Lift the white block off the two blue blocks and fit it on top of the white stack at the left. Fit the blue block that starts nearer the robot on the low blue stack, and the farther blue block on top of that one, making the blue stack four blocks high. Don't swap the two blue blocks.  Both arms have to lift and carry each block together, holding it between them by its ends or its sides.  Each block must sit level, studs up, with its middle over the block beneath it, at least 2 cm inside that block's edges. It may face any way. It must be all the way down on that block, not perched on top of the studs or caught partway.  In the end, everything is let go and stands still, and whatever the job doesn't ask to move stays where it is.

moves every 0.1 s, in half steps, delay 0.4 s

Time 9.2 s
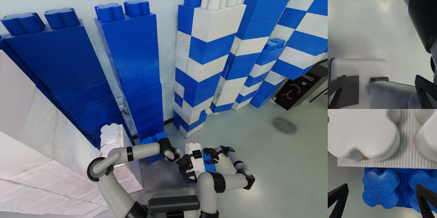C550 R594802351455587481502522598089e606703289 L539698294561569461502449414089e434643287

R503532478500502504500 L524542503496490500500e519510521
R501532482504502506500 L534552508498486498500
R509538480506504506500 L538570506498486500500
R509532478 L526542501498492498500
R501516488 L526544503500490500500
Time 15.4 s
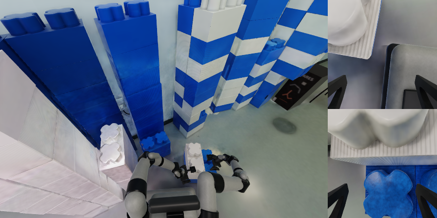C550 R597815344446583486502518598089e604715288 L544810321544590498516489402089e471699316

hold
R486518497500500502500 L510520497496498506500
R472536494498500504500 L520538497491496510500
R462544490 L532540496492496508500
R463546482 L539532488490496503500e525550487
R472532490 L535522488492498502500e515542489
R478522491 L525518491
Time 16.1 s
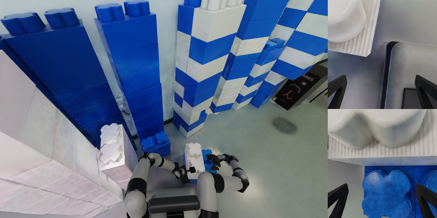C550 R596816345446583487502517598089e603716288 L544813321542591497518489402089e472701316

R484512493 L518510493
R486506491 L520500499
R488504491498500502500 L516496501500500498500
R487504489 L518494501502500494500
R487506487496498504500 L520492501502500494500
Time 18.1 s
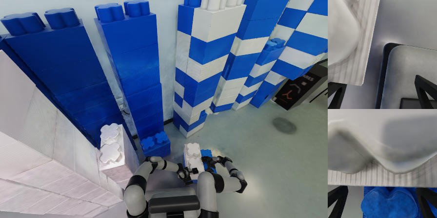C550 R585822342445582484500519598090e602718287 L548819318538592495522486403089e474711313

R378492451493482522500 L514464501502494494500
R384484454493484520500 L518456505504494494500
R398470456493486520500 L529446512507496490500
R408462463493488522500 L537440518507498488500
R418452467493488522500 L545432522507498488500
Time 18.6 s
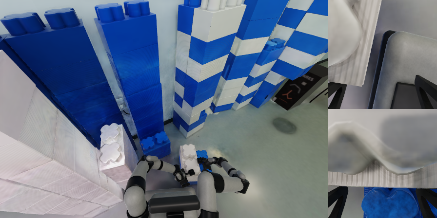C550 R575821339446582482496518598090e604715286 L539817314533594495527485405089e468709314

R424448468493490520500 L551426525507498486500
R430442470493490518500 L553420525509498486500
R429438472493490520500 L553416527509498486500e509442511
R429458472493490520500 L553436527509498486500e514456507
R432480470493490518500 L555458527509500484500
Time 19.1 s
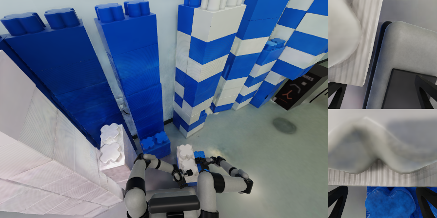C550 R570815337446582480493519598090e606709285 L534811312530595494529485406089e464703315

R430494464491490518500 L553472519507500484500
R428496464491490520500 L553474517507500484500
R428494466493490520500 L553474519507500484500
R430494466493490520500 L553474519507500484500
R428494464493490520500 L553472517507500484500
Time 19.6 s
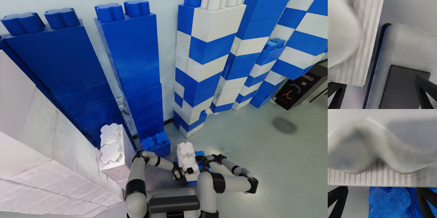C550 R570806338446582481493518598090e608702284 L534802313530595495530486406089e463695316

R428494466493490520500 L553472517507500484500
R428494466493490520500 L551474519507500484500
R430470468491492524500 L551448523507500484500
R432446470488494527500 L551424525507500482500
R435416478488496531500 L552394531507498480500
R437398485490496532500 L550380535507498478500
R437386485492496532500 L544368530509500480500e493398490
R439378485492498532500 L541364528509500480500e495390484
R443374487494498530500 L543360528511502481500
R445374489496498528500 L543360528511500481500
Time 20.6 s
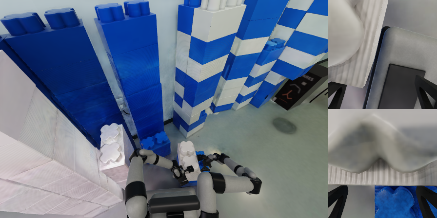C550 R570797337440578480495522597090e610696282 L534792314532595496530486406089e460687316

R443374487496498528500 L539360524511502483500
R443376485496498528500 L535362522511502481500e487398447
R441378485497496526500 L531362520513502481500e487398437
R443378487499496524500 L529360522515502483500
R441376487499498522500 L527362520515502483500
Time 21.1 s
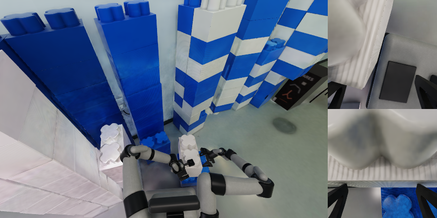C550 R569770338430569482498523597090e611679276 L533765317536593499529488405089e454665310

R439376487499498522500 L521364517515502483500
R435376484501496522500 L515368511513502485500
R433376486501494522500 L511370511513504485500e472448420
R429378484501494522500 L508374508513504485500e470456418
R425376484503494520500 L504376506515504487500
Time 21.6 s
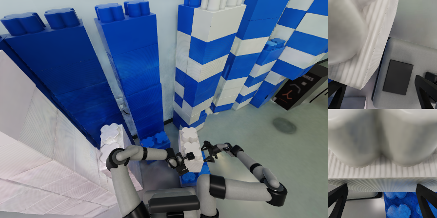C550 R566743339423562488503522597090e610664268 L529738320539592505529492405089e447645295

R423376484503492520500 L500378504515502487500
R421374486505492520500 L496382502513504487500
R415378483505492520500 L490386497511504487500
R413380481505492518500 L488390497513504489500
R407384483507490518500 L482394495515504491500
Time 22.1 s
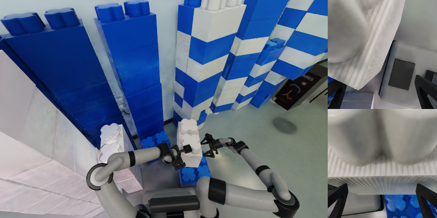C550 R559717339417556494507520598090e606654258 L523712322542590513531500405089e438635276

R405386481507490518500 L480398495513506491500
R399390480507490518500 L474402495511504491500
R397394478507488516500 L472408492511504491500
R393400476507488516500 L468414490510504493500
R389402476505488516500 L466418490510504495500
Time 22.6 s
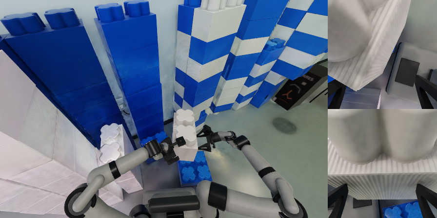C550 R547692340413549500509516598090e604650252 L511688324544587522534507406090e430634259

R385410472505486516500 L465424488510502495500
R385414470507484514500 L465430486510504495500
R392430468505484512500 L471442482508504494500
R400438466505484512500 L477452483506504496500
R412448465503484512500 L489464483504508496500e491508485
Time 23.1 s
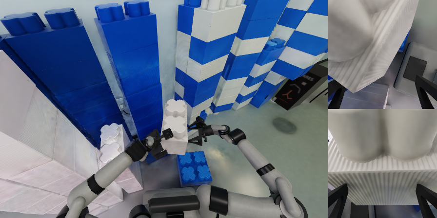C550 R530670341409542505511511599090e604650254 L495668326543584533540514410090e425637245

R412450465503484510500 L491466483504508496500
R408450463503484510500 L485472483502506498500
R412454461503482510500 L491482481498506498500
R412454461503482510500 L491478481500506496500
R404456459503482510500e475492551 L487480483500506496500
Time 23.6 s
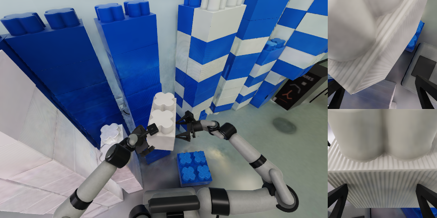C550 R512657342407536506509506599090e604651264 L479656326541580543548522415090e422640236

R410460457503482510500e476492545 L493482482500508498500
R410460455505482510500 L493484482500506498500
R404462455503480510500 L489486483500506498500
R412466453501480510500 L497490484498506498500
R413472449502480508500 L497492482498506498500
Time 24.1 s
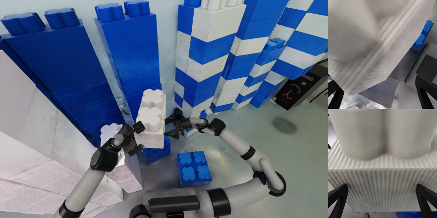C550 R497650342405532505507504600090e601651276 L465650326537579550556524421090e420644230

R407474447502478508500 L493494482498504498500
R413478447502478508500 L499496484498506498500
R413482445502478508500 L501500484498506498500
R405486441502476508500 L495502484498504498500
R413486441502476508500 L503504484496504498500
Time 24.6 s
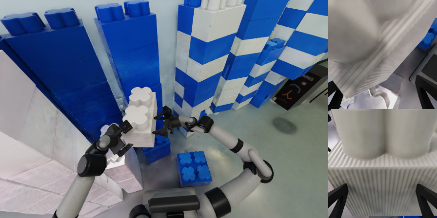C550 R482645341404527503503501600090e596651287 L451647324531577556564526428091e420646225

R415490437500476506500 L505510484494504498500
R410490433500474506500 L501512484494502498500
R418490433502476506500 L509514484494504498500
R420490429502474508500 L511518485492502498500
R412492425500470508500 L505520482492498498500
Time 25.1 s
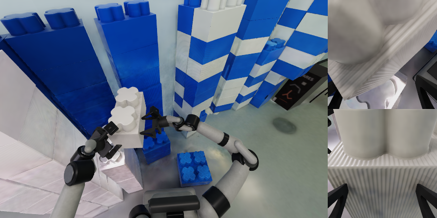C550 R467644340403522497497500600090e587653298 L437645322524575562573528438091e420650220

R422492426500472506500 L513522485492502498500
R428496422500472508500 L517526483490502499500
R428496420500470508500 L519528483488500499500
R430498420498470508500 L521528485488500497500
R442496421498472508500 L529528488490504497500
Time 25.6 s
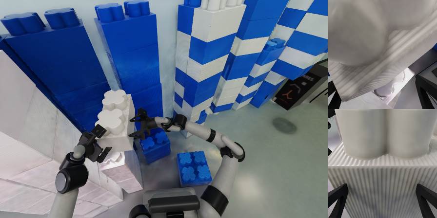C550 R452645337402519489489501599090e577654307 L425645318514574566583528451091e421652216

R450494421498472506500 L537528490490506497500
R456492423498472506500 L538528494488506497500
R462488428500476506500 L542526500488510499500
R470486430500478506500 L548522503490514497500
R472486430500478506500 L550522503490516495500
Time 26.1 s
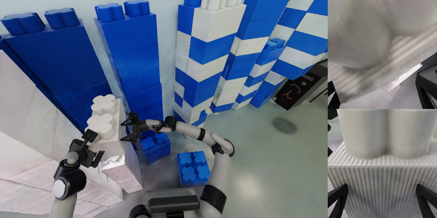C550 R441648332403516480480502598090e569657312 L416648312503575566590527465091e421654213

R472486430500478506500 L552524503490516497500
R474486430500478506500 L550524503490514497500
R474484430500478506500 L552522505488514497500
R474484430500478508500 L550522507488514497500
R476484431500478506500 L552522507490516497500
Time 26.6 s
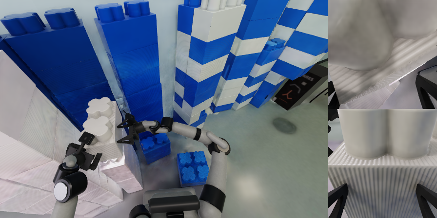C550 R437649330404514476476503597090e566658314 L413649309497576565592528472091e421655212

R478486433500478506500 L554524509490518495500
R480484435502480504500 L555520511490520495500
R482484435502480504500 L555520511490520495500
R484484435502482504500 L557520511490522495500
R484482435502482504500 L557520511490522495500
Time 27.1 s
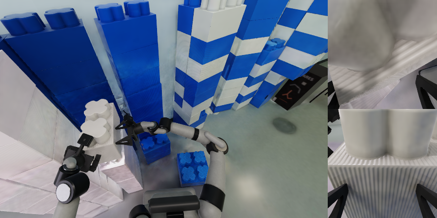C550 R435650329405513473473504596090e564659315 L412650307493576565593528477091e422656211

R484482435502482504500 L557520513490522495500
R484482435502482504500 L557520513490522495500
R484482435502482504500 L557518513490522495500
R484482435502482504500 L557518513490522495500
R486488431504482504500 L558528507490522495500
R488496427508482502500 L560536501490522495500
R490506429508482502500 L562546505490522495500
R488512433504482504500 L559548511492522496500
R485512437502482504500 L559546515494522496500
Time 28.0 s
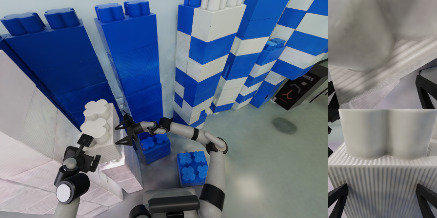C550 R435650329405513472472504596090e564660315 L412650307493576564593528477091e422656211

R485508437500482504500 L559542515494524496500
R487504437502482506500 L559536515494524498500
R488506435502482506500 L561538515494524498500
R485512437500484504500 L561544515494524496500
R486514435500482504500 L559546515494522494500
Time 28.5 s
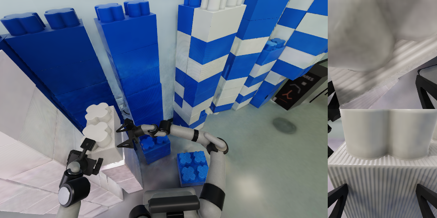C550 R435656328405515472472501596090e565661316 L412657306493576564594527478091e422660208

R485504437500482506500 L561534513494522494500
R487502437500482506500 L561532513494524496500
R487500437500482504500 L561532513496524496500
R485504437500482504500 L561536515494522494500
R485498437500482504500 L561530513494522494500
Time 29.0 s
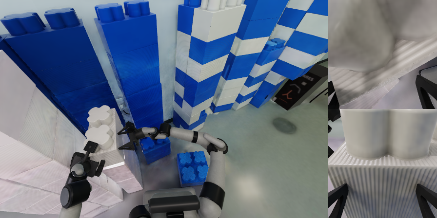C550 R435663328405514473472501596090e566664317 L412664306493576564594528478091e423663206

R485496437500482506500 L561528513494524494500
R486494435502484506500 L561526513496524494500
R485494437500484504500 L561526515496522494500
R487490437500482504500 L561524515494522494500
R487492437500482504500 L563526514494524494500
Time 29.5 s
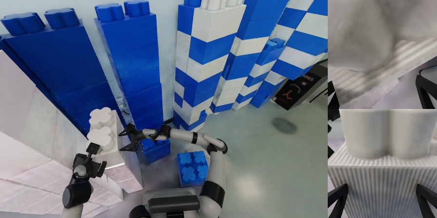C550 R436667328405514472472501596090e567667317 L412668306493576565593528477091e423665205

R487492437500482504500 L563526514494524494500
R485486437500482506500 L561522513494522494500
R485484437500482506500 L561516515494522496500
R485484437500482506500 L561516515494522494500
R485484437500482504500 L561516515494522494500
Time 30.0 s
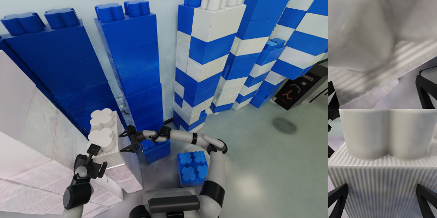C550 R436670328405514473473501596090e567668317 L412670306493576565593528478091e423666204

R485482437500482504500 L561516513494522494500
R485482437500482504500 L561516513494522494500
R485484437500482504500 L561516513494522494500
R485484437500482504500 L561516513494522494500
R491488451500486504500 L545514513496518496500
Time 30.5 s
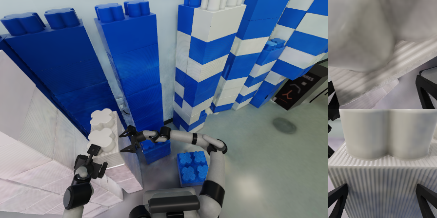C550 R436670328405514473472500596090e567668317 L412670306493575565593528478091e424667204

R494494466500490502500 L530514510496512496500
R497496476500494502500 L518510507498508496500
R501500486500496502500 L508506504500504498500
R502502492500498500500 L502504504500500498500
R504504500 L496502502
R512504503 L494500500
R522504503 L494498496
R540500510 L500468500
R553496515 L504436502
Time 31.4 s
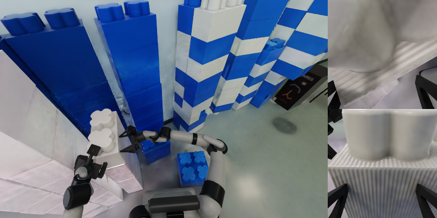C550 R436670328405513472472500596090e568668317 L412671306493575565594527478090e424667204

R537496514 L504452504
R533500512 L506466504
R534498506 L506464502
R540496510 L506450504
R526498507 L506478504
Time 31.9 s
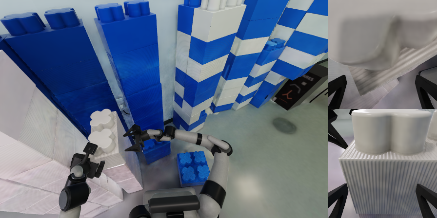C550 R443669329405514472472499596090e573667315 L412663306494575566593528477090e423664205

R510500499 L502484504e504478504
R502500496 L502480502e504478504
R500500494 L502488502
R502500496 L502498504
R502500496 L502484502
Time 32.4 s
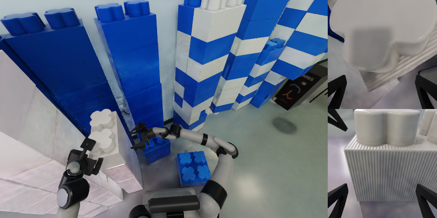C550 R449669332405514473472499596090e578667312 L413655306494575566593528477090e422659208

R502500496 L502488500
R500500496 L504492502
R500500496 L504490502
L504490502
L504492502
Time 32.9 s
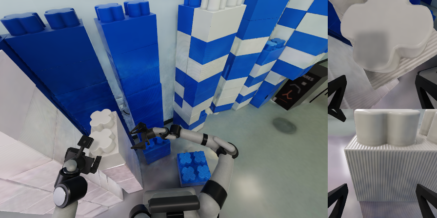C550 R449669332405514473472499596090e578667312 L413650306494575566593527477090e423656209

L502496502
L502498502e504490498
Le504492498
L500506502
L500508504
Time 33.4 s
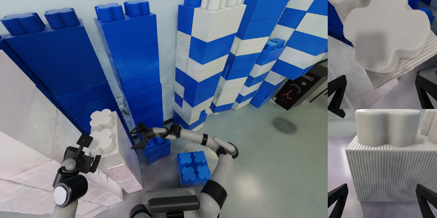C550 R449669331405514472471499596090e578667312 L413648306494575565593527477090e423654210

L500504504
L500502502
L502504502
L502502502
L502502502
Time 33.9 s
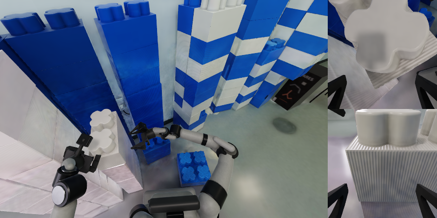C550 R449669331405514472471500596090e578667312 L413648306494575565594527477090e423653210

L502502502
L502502502
L502502502
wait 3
R521514511500500504500 L521490519502510504500
R541528524499496510500 L542476538503520510500
R548538533499498510500 L550470545505524510500
R548544533500498508500 L554470543505524510500
R550542529503498510500 L554468541505524512500
R549542527503498510500 L556468539505526512500
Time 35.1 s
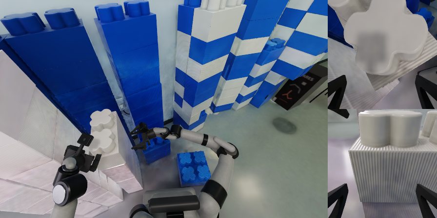C550 R451669331405511469469499595090e580668312 L415647308495575566592528474090e423653211

R547546525502500508500 L558474539503524510500
R547546523504500508500 L562480539501524510500
R549546521504500508500 L564484540499526512500
R549550519504500506500 L564490540497526510500
R547550517504502506500 L564494540497524510500
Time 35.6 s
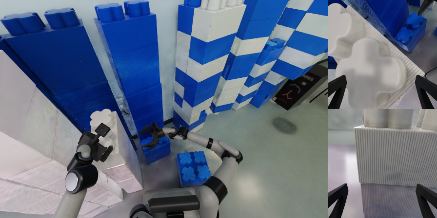C550 R463677338406501466466496594090e587677309 L428641319502573568581538457090e420649219

R547550517504502506500 L568496540497524510500
R545552515504502506500 L568500538497524512500
R545552513506502504500 L568504536495524512500
R544554508506502504500 L570510536493524510500
R530536508 L547504523496516506500
